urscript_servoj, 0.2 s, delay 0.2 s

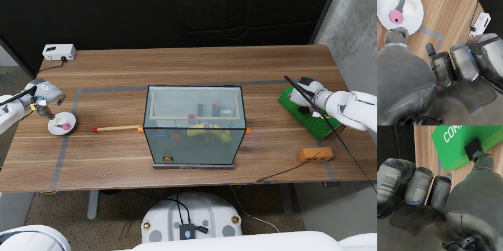R joints -69 -63 18 -116 -73 40 32, 517 -426 170, 38 -66 -64, -86 -50 1, 53, tips -68 -134 231, -66 -198 231, -28 -145 132, -7 -147 129, 13 -153 122. L joints -74 84 159 -94 39 -7 2, 562 488 144, 18 47 -86, 97 -23 8, 40, tips -70 143 219, -70 193 220, -33 152 123, -12 153 120, 8 160 113. Camera 33 31 868, 51 -3 -86, -7 -100 0
servoj([-1.2002, -1.0933, 0.3073, -2.0227, -1.2663, 0.7016, 0.5656]) # right
rq_move(112) # right
set_thumb([-0.068, -0.134, 0.231]) # right
set_index([-0.066, -0.198, 0.231]) # right
set_middle([-0.028, -0.145, 0.132]) # right
set_ring([-0.007, -0.147, 0.129]) # right
set_little([0.013, -0.153, 0.122]) # right
servoj([-1.2993, 1.4737, 2.7823, -1.6320, 0.6778, -0.1147, 0.0328]) # left
rq_move(150) # left
set_thumb([-0.070, 0.143, 0.219]) # left
set_index([-0.070, 0.193, 0.220]) # left
set_middle([-0.033, 0.152, 0.123]) # left
set_ring([-0.012, 0.153, 0.120]) # left
set_little([0.008, 0.160, 0.113]) # left

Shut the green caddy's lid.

halt
